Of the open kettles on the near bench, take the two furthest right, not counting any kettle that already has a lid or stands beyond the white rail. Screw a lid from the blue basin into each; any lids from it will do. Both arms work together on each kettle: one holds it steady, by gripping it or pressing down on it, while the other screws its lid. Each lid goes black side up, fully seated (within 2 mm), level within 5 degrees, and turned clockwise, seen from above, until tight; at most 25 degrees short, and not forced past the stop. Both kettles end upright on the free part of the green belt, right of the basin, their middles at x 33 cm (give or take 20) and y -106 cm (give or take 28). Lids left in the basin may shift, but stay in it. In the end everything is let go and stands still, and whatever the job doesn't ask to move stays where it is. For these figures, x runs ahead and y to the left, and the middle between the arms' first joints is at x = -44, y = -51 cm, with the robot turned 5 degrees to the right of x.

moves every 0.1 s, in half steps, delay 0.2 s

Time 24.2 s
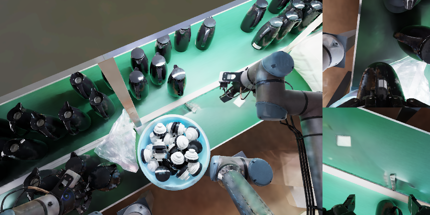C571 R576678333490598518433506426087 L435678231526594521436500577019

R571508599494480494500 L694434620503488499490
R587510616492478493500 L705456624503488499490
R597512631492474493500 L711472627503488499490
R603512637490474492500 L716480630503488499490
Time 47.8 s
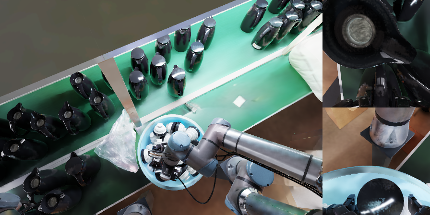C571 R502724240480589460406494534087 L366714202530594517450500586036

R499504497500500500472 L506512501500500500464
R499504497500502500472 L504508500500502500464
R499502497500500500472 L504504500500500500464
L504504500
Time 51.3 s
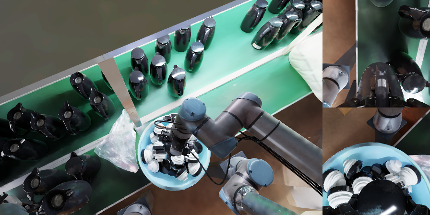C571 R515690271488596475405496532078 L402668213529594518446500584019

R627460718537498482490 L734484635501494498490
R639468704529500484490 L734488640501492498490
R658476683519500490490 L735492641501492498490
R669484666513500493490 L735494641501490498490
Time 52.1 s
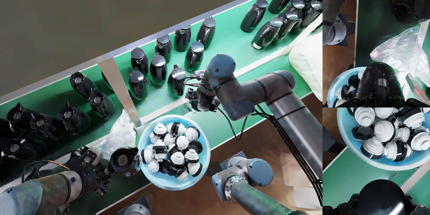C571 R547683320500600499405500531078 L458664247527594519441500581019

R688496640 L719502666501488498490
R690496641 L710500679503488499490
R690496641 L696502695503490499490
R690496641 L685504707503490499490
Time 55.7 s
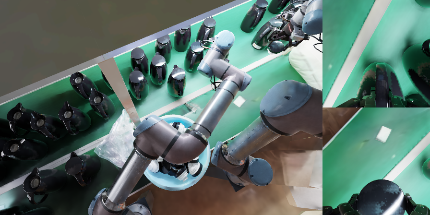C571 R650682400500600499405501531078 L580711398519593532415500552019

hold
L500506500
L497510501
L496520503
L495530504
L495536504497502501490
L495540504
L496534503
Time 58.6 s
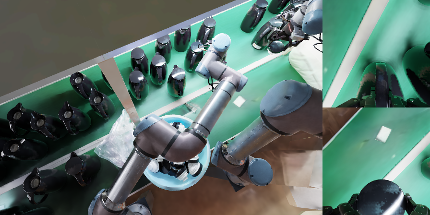C571 R650682400500600499405501531078 L579717400520593531415500553019

R407508545 L501492498520500488508
R386508554 L501482498531500481500
R371510559 L501484498544500474500
R362510564 L500482496553498470500
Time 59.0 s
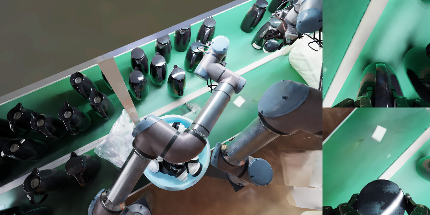C571 R645683402500600499405501531078 L579718399521592533415500553033

R360510564 L500482496551498469500
R357510565 L498482495545498472500
R357512565 L498484495534500480500
R356512567 L498488495521500487500
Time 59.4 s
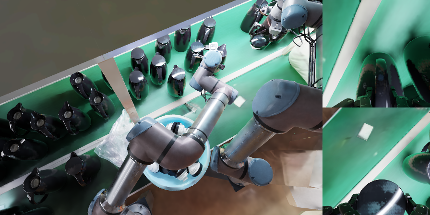C571 R628684410500600499405501531078 L579717400531580551415500552033

R362512561 L500490496514500492500
R364514556 L501490498507500495500
R377516542 L501492498504500497467
R387520531 L501492498503500499467
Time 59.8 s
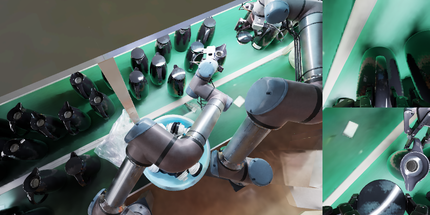C571 R613685417500600499405501531078 L579717399536572559415500552033

R405522519 L501494498500500500467
R420522508 L501498498
R439518503 L500500500500500500481
R453516502 L500502500500500500481
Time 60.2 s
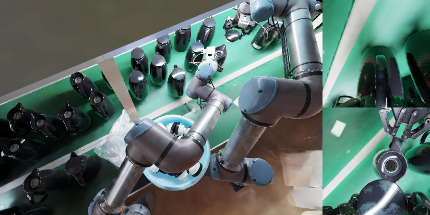C571 R597687422500600499405501531078 L579716399537571560415500552019

R470512500 L502502501500500500481
R482510499
R489506499
R494506499
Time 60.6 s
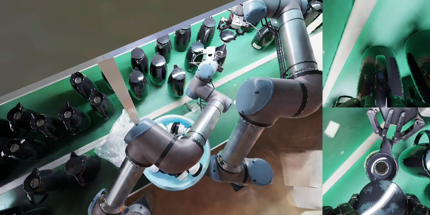C571 R591689423500600500405501531078 L579716399537571560415500552019

R496504500
R497504501
hold
hold
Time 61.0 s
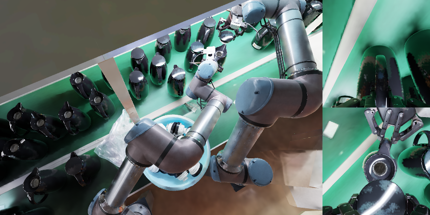C571 R590689422500600500405501531078 L579716399537571560415500552019

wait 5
R499502493
R496504486
R491514467
R484518450502500501490
R481532439
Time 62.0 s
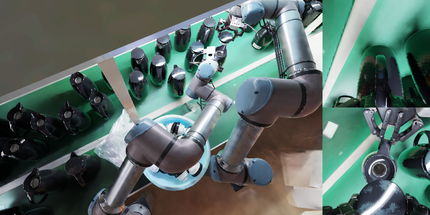C571 R590691422500600499405501531078 L579716399537571560415500552019

R479542431
R482552442
R486558456
R491558470
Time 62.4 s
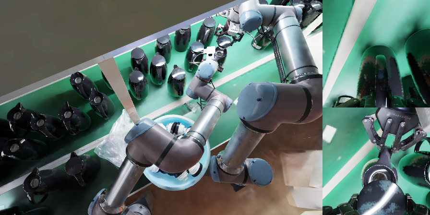C571 R588694416500600499405500531078 L579716399537571560415500552019

R495554484
R499544490
R498536495
R499526497
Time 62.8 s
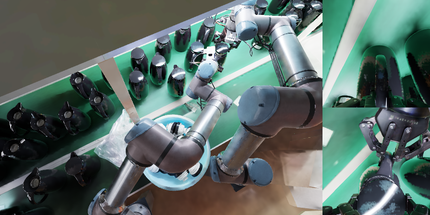C571 R587702411500600500405500531078 L579716399537571560415500552019

R499520497
R499514497
R499514497
R499512497
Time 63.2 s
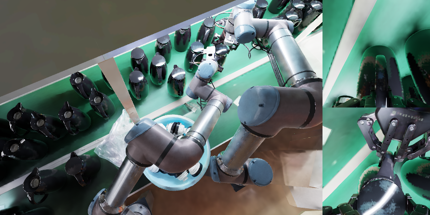C571 R587704411500600501405500531078 L579716399537571560415500552019

R497512496
R497510496
R497510496
R497510496
R497508496
R497508496
R497508496
R497508496
R497508496
R497508496
R497508496
R497508496
R497508496499542502490
R497508496499586502490
R497508496499626502490
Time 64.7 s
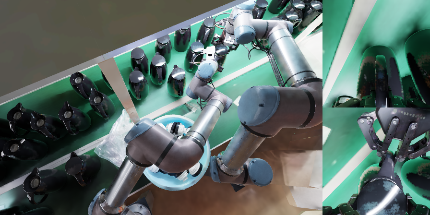C571 R587705411500600501405500532078 L579716399537571560415500552019

R497508496499652502490
R497508496499666502490
R497508496499672502490
R497508496499674502490
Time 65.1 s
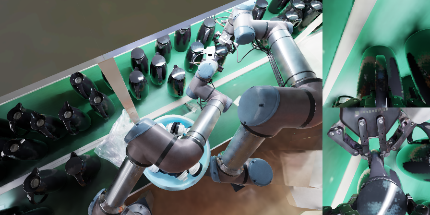C571 R587705411500600501429499570078 L579716399537571560415500552019

R497508496499676502490
R499506497497680501490
R499506497497680501490
R498504495497682501490
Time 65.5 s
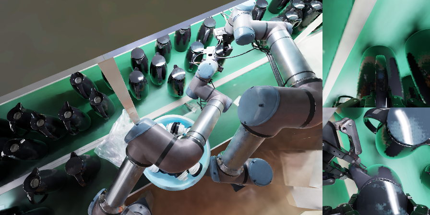C571 R586706411500600501483499599078 L579716399537571560415500552019

R498502495497684501490
R498504495498686499490
R497508496498688499490
R497506496500648500490
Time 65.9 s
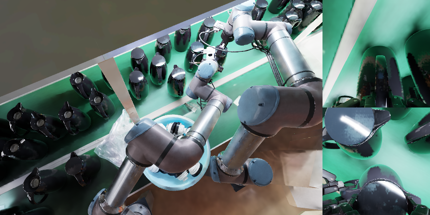C571 R587706412500600501559499581078 L579716399537571560415500552019

R496506498500606500490
R495506497500568500490
R496506495499536502490
R500500500500500500490
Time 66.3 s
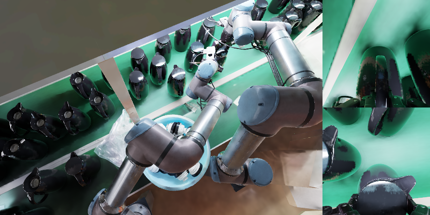C571 R587706412501600500594499533078 L579716399537571560415500552019

hold
R500490500
R500490500
R500490500
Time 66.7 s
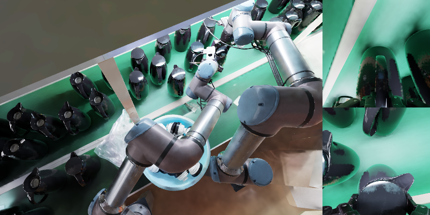C571 R587706412501600500596499528078 L579716399537571560415500552019

R500490500
R500492500
R500492500
R500494500
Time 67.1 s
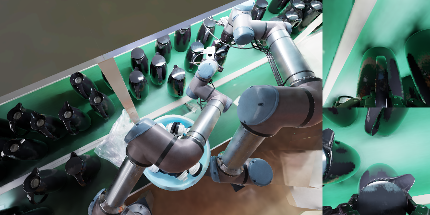C571 R587706412501600500595499530078 L579716399537571560415500552019

R499494502
R499494502
R499496502
hold
R499500502
R500502500500548500490
R500502500500594500490
R500502500500590500490
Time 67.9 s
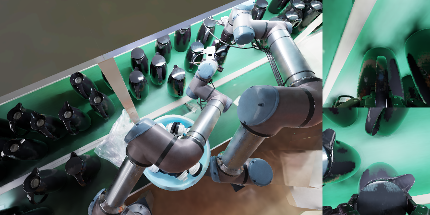C571 R587706411501600500595499531078 L579716399537571561415500552019

R502504501500572500490
R502504501500544500490
R502504501500522500490
R502504501500512500490
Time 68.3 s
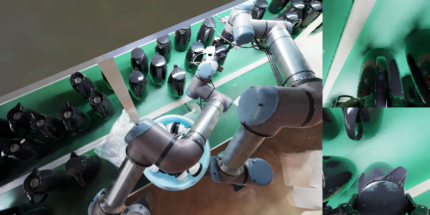C571 R587705411501600500600499498078 L579716399537571561415500552019

R502504501
R502504501
R502504501
R502504501
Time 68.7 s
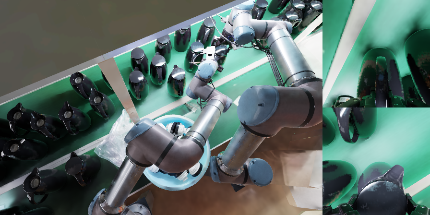C571 R587705411501600500600499491078 L579716399537571561415500552019

R502504501
R502504501
R502504501
R502504501
R502504501500532500490
R502504501500566500490
R502504501500564500490
R502504501500552500490
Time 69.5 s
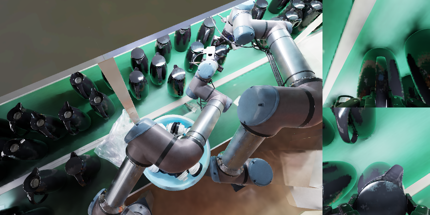C571 R587705411501600500599499489078 L579716399537571561415500552019

R500506500500532500490 L504500497
R499506497497516501490 L504500497
R499508497497508501490 L504498497
R499508497 L504498497
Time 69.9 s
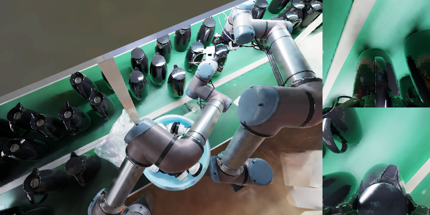C571 R587705412501600501594499465078 L578716399536571560414500552020

R499508497 L504498497
R499510497 L504498497
R499510497 L504498497
R499510497 L504498497
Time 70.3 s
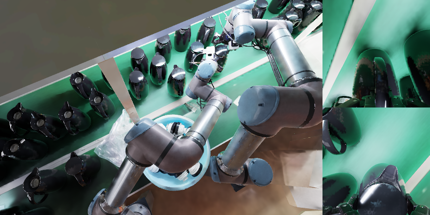C571 R587704412501600500593499463078 L578716399536571560414500552020

R499510497 L504498497
R499510497 L504498497
R499510497 L504498497
R499510497497532501490 L504498497
R499510497497562501490 L504498497
R499510497499592502490 L504498497
R499512497499610502490 L505496498
R498514495497590501490 L505494498
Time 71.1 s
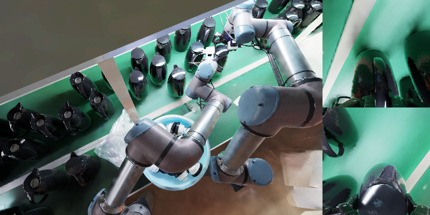C571 R587704412501600500588499453078 L578717399536571560414500552020

R497514494497564501490 L508494498
R495514493497538501490 L511494497
R495514493497518501490 L514494496
R496514495497508501490 L515492497
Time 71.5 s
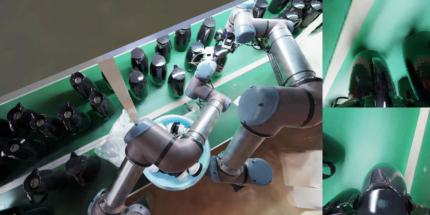C571 R588704412501600501564500424077 L577717400536571561414499551020

R494514494 L515492497
R494514494 L515492497
R494514494 L515492497
R495514493 L514494496
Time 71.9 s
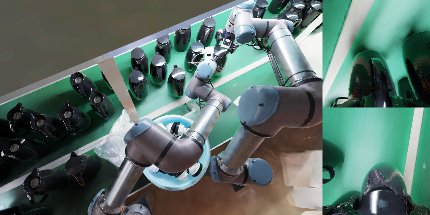C571 R588704412501600501560500420076 L577717400536571560414499551020

R495514493 L514494496
R495514493 L514494496
R495514493 L514494496
R495514493 L514492496
R496510495 L506498497
R497504496 L501502498
R497504496495500502514
R496502498495500502512
R496496498497500501512 L500500500500502500532
R496488498497500501512 L503502499500500500532
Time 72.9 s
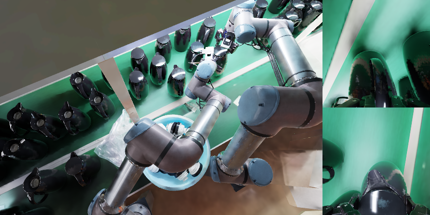C571 R588703412501600501560500420076 L577717399536571560414500552020

R498470495497500501511 L505502498500500500532
R500454491 L509498500500500500532
R501442487 L509492496500500500522
R501434485495502502500 L508486493500500500506
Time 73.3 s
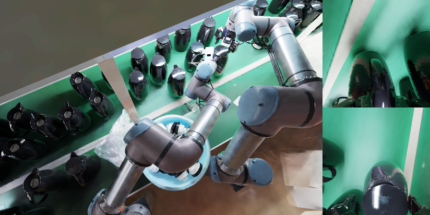C571 R587701412501600500560500420087 L578717399537571560415500552038

R501444485 L500470484
R501454485 L493456476
R501472489 L484432464
R502486492 L475416454
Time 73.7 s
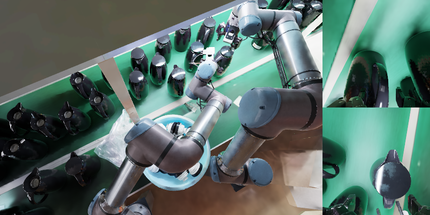C571 R587693411500600499560499420087 L579717398537571560415500552052

R503496495 L473404453
R503504495 L471398452
R502506496 L477410460
R502508496 L481424469
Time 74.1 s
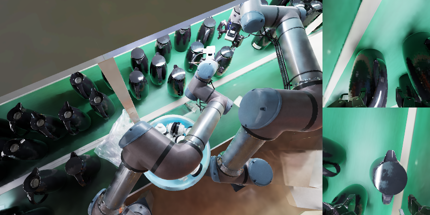C571 R587689410500600499560499420087 L576708393537571560415500552052

R501508498 L487446479
R501506498 L492466486
R500506500 L495478493
R500506500 L497486496
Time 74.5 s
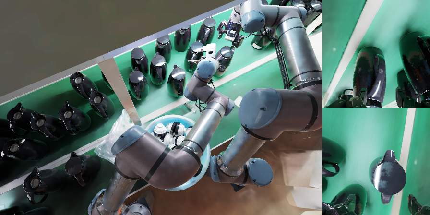C571 R587689410500600498559499420087 L574700389537571560415500552052

R500504500 L498490499
L498492499
L500494500
L500496500
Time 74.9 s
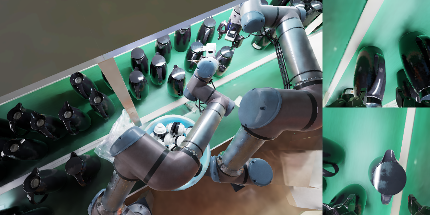C571 R587690410500600498559498420087 L573698389537571560415500552052

hold
hold
hold
hold
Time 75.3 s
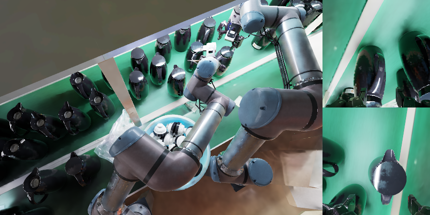C571 R587690410500600498559498420087 L573697389537571560415500552052

hold
hold
hold
hold
